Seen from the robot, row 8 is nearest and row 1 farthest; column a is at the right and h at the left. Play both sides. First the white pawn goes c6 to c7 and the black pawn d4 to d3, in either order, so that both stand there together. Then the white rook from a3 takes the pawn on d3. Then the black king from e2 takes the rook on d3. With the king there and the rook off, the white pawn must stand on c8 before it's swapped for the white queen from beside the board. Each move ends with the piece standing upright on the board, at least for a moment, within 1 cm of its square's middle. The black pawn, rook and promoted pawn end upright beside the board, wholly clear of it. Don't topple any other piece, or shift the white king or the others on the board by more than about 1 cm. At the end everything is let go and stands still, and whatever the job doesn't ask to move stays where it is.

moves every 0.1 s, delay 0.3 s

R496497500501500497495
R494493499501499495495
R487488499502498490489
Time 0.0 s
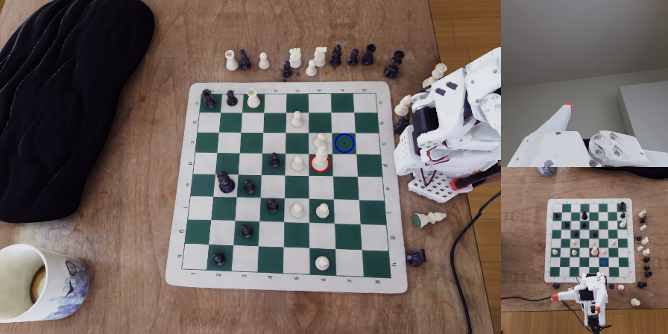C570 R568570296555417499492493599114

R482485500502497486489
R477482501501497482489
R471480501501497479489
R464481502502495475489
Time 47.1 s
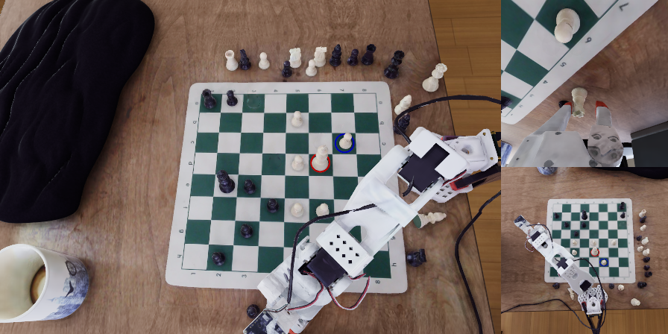C570 R501640243468591472432498574029

R491472537500513500500
R488470550500518500500
R480478557500523501500
R475486558499525502500
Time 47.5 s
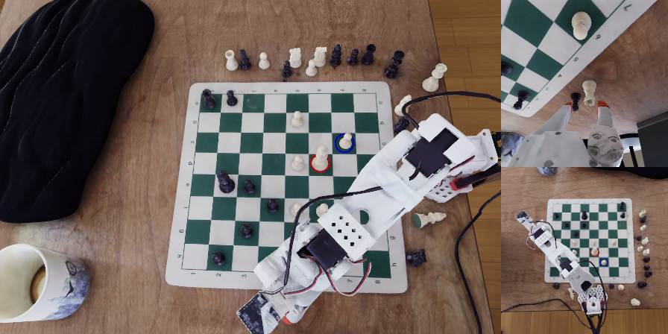C570 R498632252464590476440498580029

R472496558500525501500
R469501556501523500500
R470501546500519500500
R474498537500514501500
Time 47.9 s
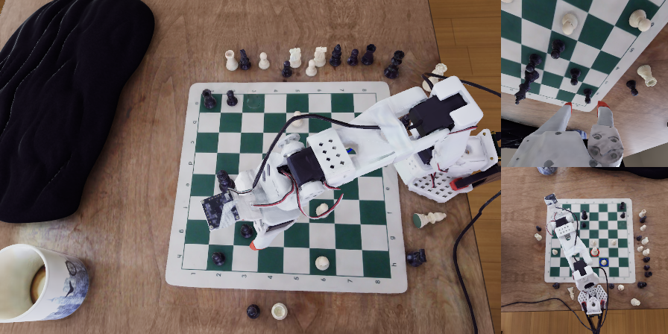C570 R488626276457590489473499596029

R484498522500508500500
R492500512500504500500
R496498502
R498497498500499501500
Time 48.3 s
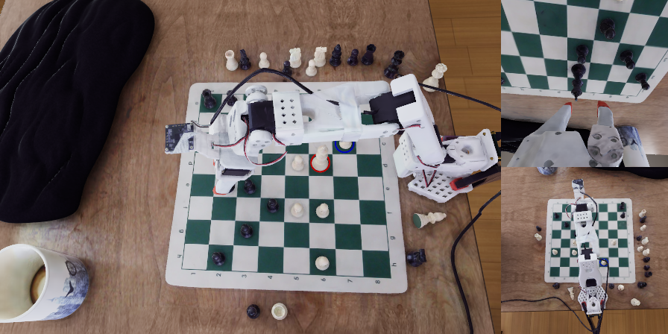C570 R477627292457590499496499600029

R499497498
R499498499
hold
hold
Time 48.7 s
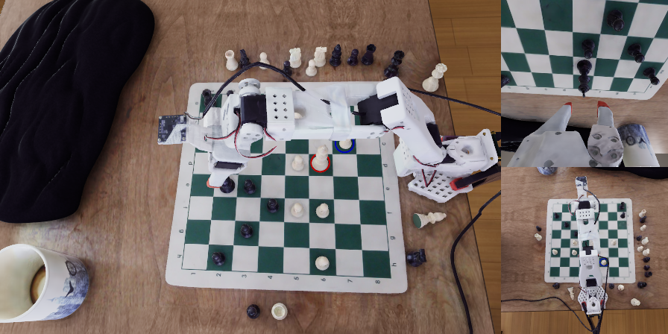C570 R476626293457590500497499600029

R500499498
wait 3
R500502500
R501504501
R502510500
R503516500
R504519500
R504519500501499499500
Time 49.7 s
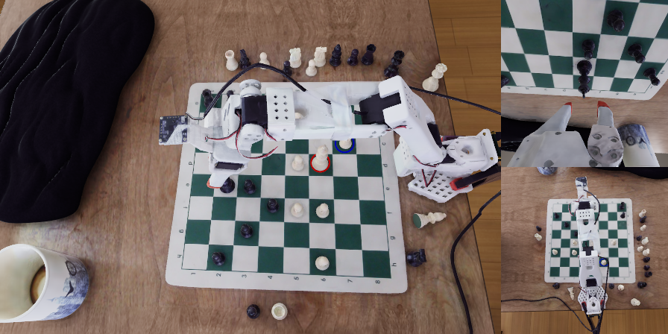C570 R476628293456590500497499600029

R504515495501497499500
R503511490500496499500
R501505491500496500500
R501502492500497500500
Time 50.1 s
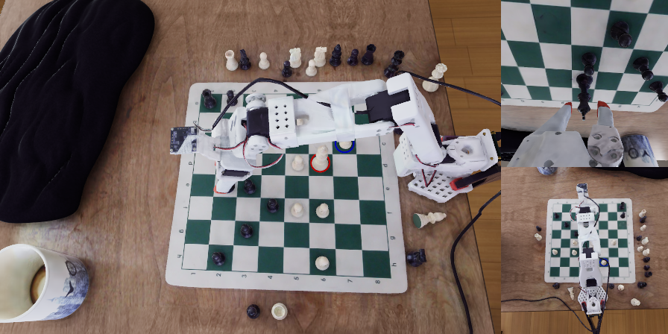C570 R478635293457590500497499600029

R502501495
R501502498500499499500
R501501498
R500500497
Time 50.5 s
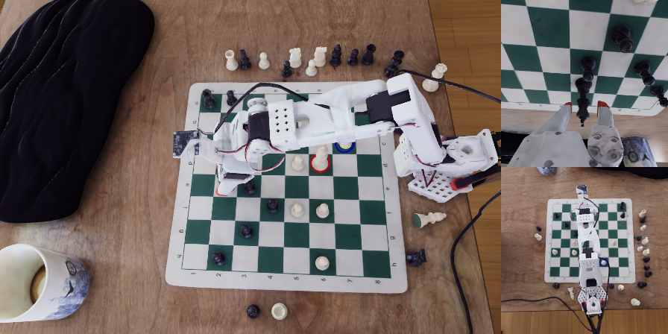C570 R478636292457590499496499600029

R500500497
R500500497
R500500497
R500500497
R500500497
R501500497
R500500497
R500500497
R500500497
R500500496
R500500497
R501500497500499500495
R501500497500499500495
R500500497500499500489
R500500497500498500489
R500500497500499500489
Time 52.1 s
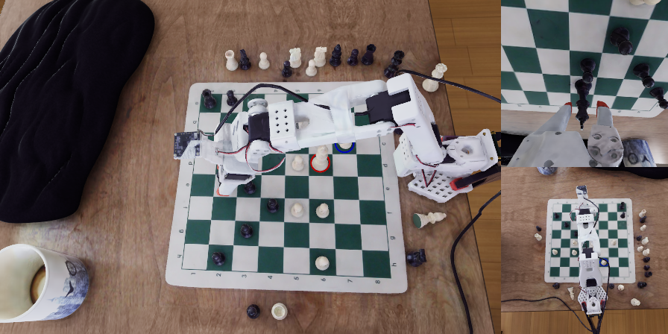C570 R478636292457590499496499600026

R501500497500499500491
R501500497500499500492
R500501497500499500495
R500501497500498500495
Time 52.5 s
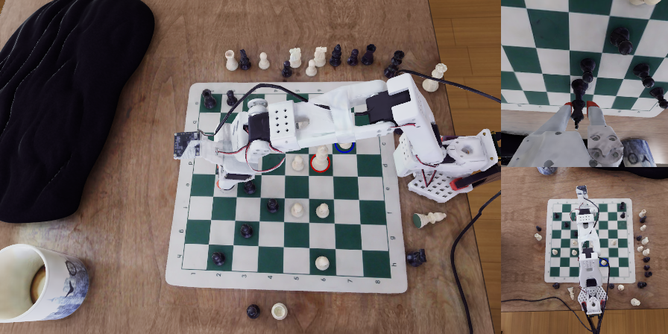C570 R478636292457590499496499600016

R500495501500500500505
R500490506500502501500
R507490510500503500500
R513489513500504500500
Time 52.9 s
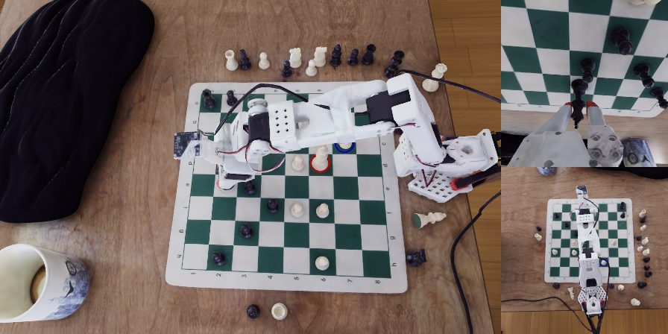C570 R478636292457590499496499600015

R519498518500506499500
R522505519500507499500
R516504516500506500500
R510502512500505501500
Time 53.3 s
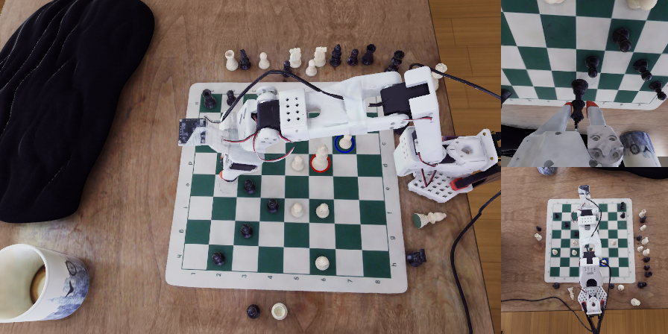C570 R483632296457590502501499600015

R505502505500502500500
R502502500500499499500
hold
hold
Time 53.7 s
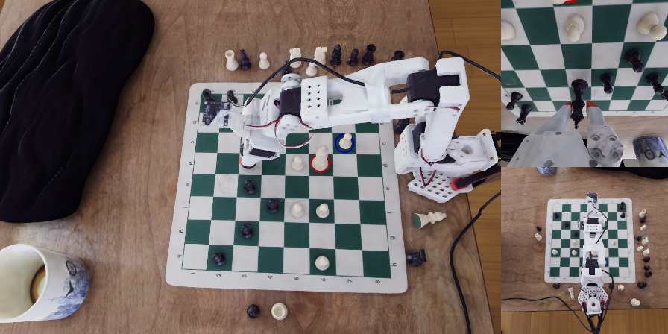C570 R487633301457590504507499600015

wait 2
R501504501
R501508502500501499500
R501508501
R501508500500500499500
R501506500
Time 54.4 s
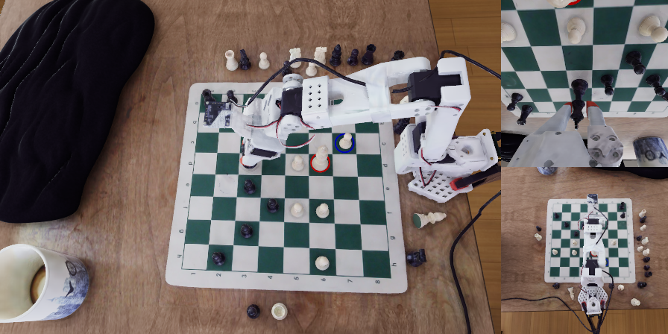C570 R487634301456590504507499600015

R500505500
R500502500
R500500499
hold
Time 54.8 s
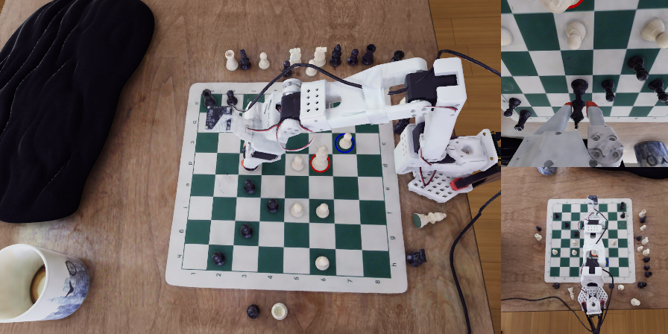C570 R487636301457590504507499600015

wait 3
R500501503500501500514
R501501505500502500511
R503498505500502499507
R505496505
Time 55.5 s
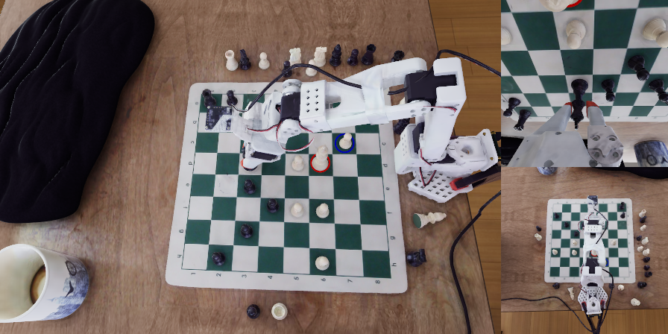C570 R487636301457590504507499600018

R519487508499505496500
R532478511499507493500
R545474513498510489500
R556475514497513485500
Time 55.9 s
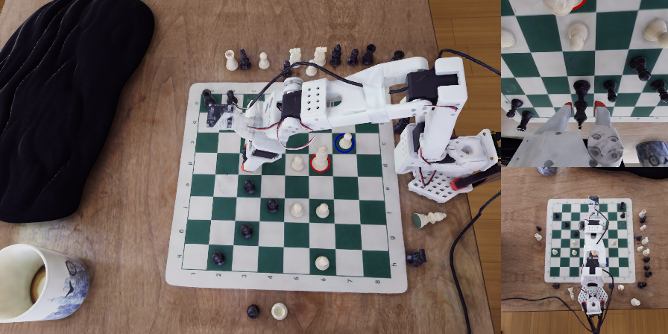C570 R491634302460592505509499600025

R554488512496514485500
R550502508495514484500
R538517506495513486500
R526526506496511490500
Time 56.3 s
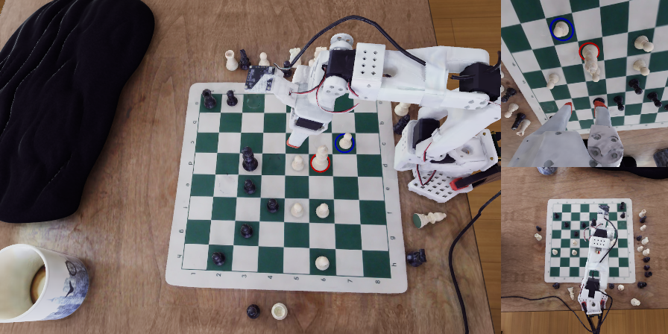C570 R512625308479598507525499597025

R518524504497508492500
R511518502497505494500
R504508501499502498500
R500500500
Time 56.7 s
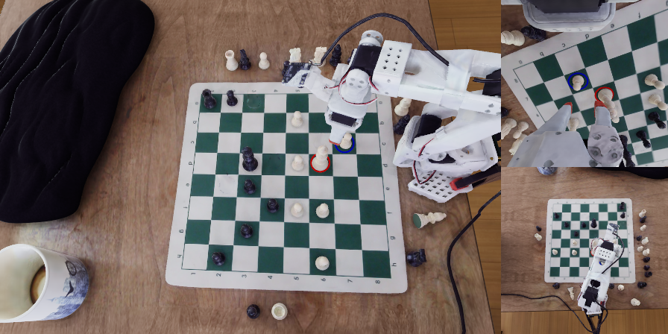C570 R525634310499600502539498592025

hold
hold
hold
hold
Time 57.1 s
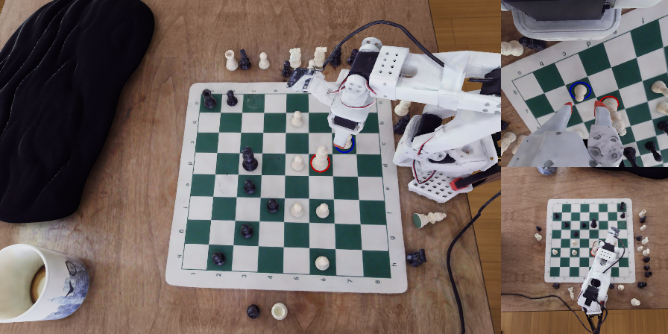C570 R526636310501600501541498591025

R501502501
R502504501
R504510501500502501500
R505514501500503501500
R505513497500500500500
R503510494500496499500
R500505495500495499500
R499502496500496500500
